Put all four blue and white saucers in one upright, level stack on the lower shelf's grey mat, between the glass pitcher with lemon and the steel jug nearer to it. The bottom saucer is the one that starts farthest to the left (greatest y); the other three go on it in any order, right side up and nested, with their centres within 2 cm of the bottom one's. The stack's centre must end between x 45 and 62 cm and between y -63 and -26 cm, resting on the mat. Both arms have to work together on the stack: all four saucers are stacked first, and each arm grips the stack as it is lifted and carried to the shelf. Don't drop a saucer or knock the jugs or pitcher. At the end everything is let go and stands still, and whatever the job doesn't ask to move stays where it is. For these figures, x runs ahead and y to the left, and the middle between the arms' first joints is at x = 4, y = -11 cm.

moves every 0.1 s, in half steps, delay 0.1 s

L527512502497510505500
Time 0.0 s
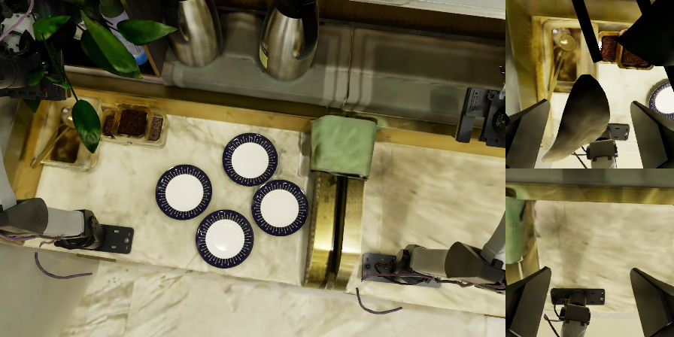C576 R616700319504589545599501489087 L392701343503589545600500493087

L553522503492520512500
L575534500490530516492
L579536497491530520492
L558534496491522518495
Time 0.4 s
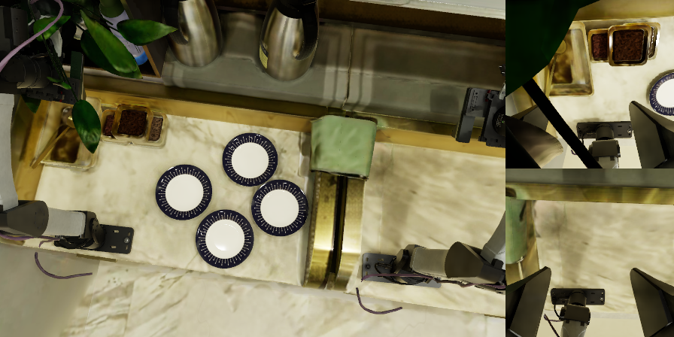C576 R616700319504589545599501489087 L402704343505591542598505479082

L556528495495520521500
L560530492496522523500
L555530491495520521500
L555530487497522521492
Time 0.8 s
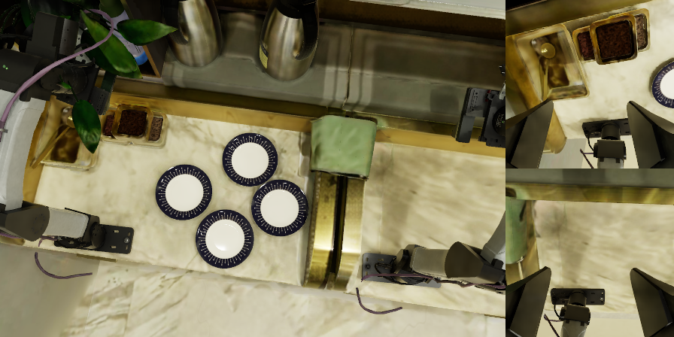C576 R616700319504589545599501489087 L414708342503592538592513463080

L556530484500522522492
L550526483500520522495
L553526479502522522495
L553528477504524524495
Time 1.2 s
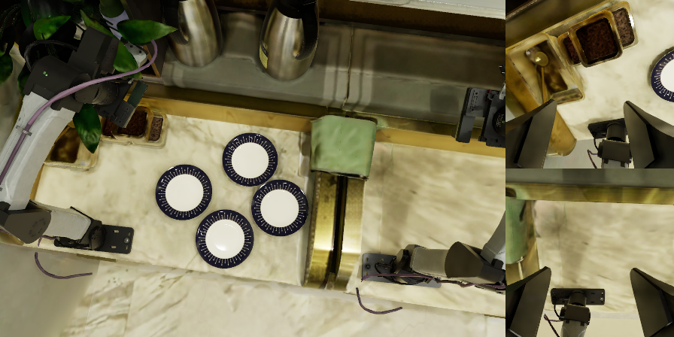C576 R616700319504589545599501489087 L425713339500593538583521449072

L545526476504522522500
L548524474506522521495
L548526472508524523500
L542524473508520521500
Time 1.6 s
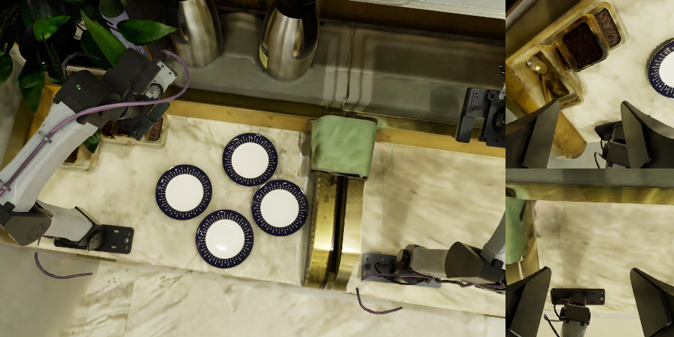C576 R616700319504589545599501489087 L435716334498592540572529437065

L543524468510522523500
L543524466512524524500
L535520470512520520500
L537522465514522520492
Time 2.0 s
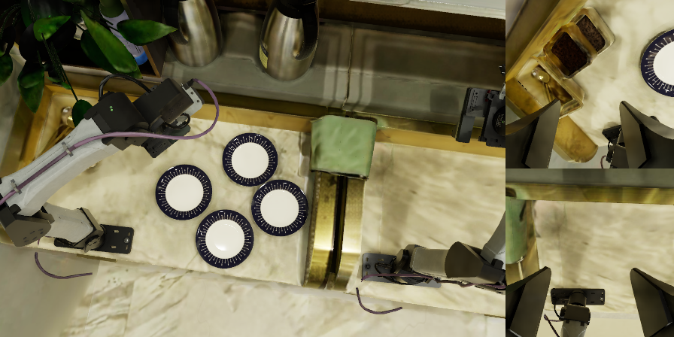C576 R616700319504589545599501489087 L444720327497590544557538427064

L536520461516524522492
L529518467515520520495
L534518460517524517495
L532520458519524519500
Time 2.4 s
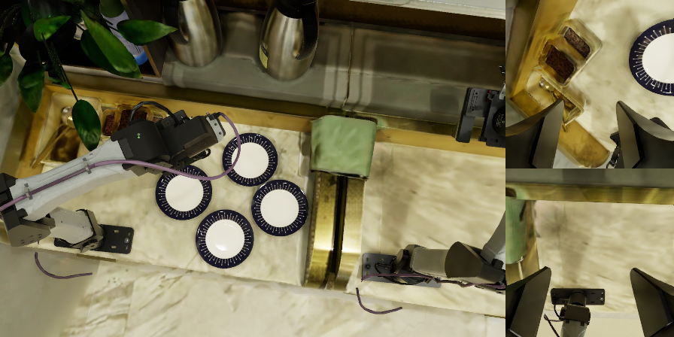C576 R616700319504589545599501489087 L452723320498587549542545422056

L523516466517520517500
L528516459519524515500
L527518455523526514500
L520514462520520513500
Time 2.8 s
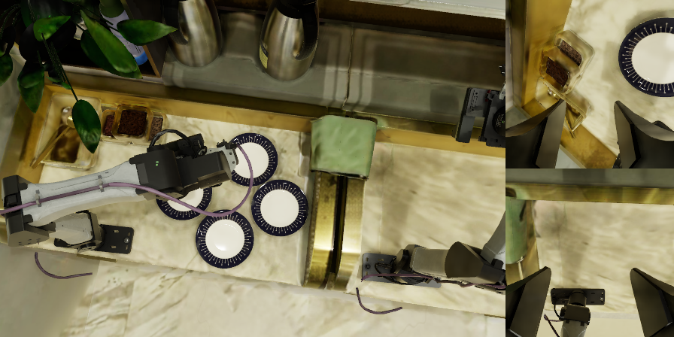C576 R616700319504589545599501489087 L458727312501583555527553420052

L523514456522524512492
L523516454524524512492
L514514463522520512495
L516516453524524510495
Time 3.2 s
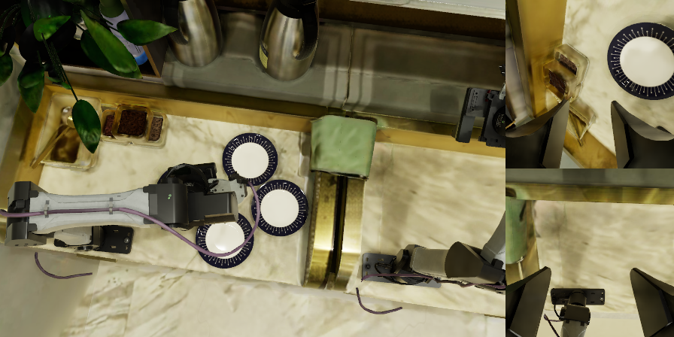C576 R616700319504589545599501489087 L464730302508579561512560421045

L516514451528526510495
L511512460526522508500
L512514453525526506495
L512514451527526504495
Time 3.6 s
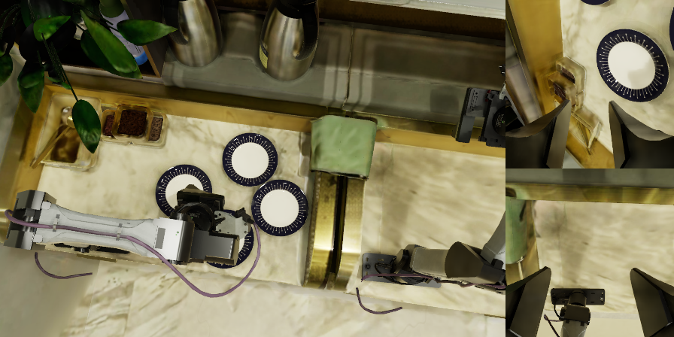C576 R616700319504589545599501489087 L468733292516574566497567426040

L506510463525522504500
L508514450527526502494
L506516448529528501494
L503514459527522502500
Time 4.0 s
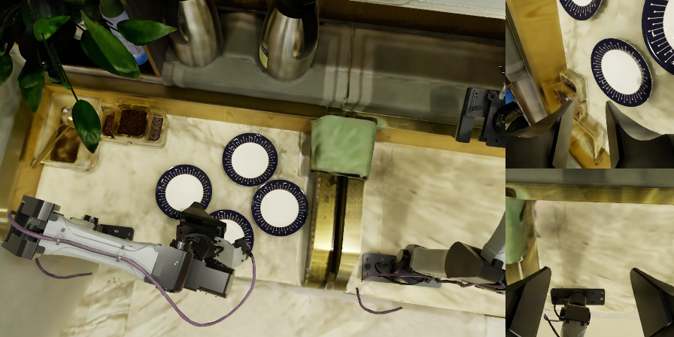C576 R616700319504589545599501489087 L470736283526568569486573433032

L502516451528526499495
L500518449530526495495
L497514458526524498500
L496520452526526496500
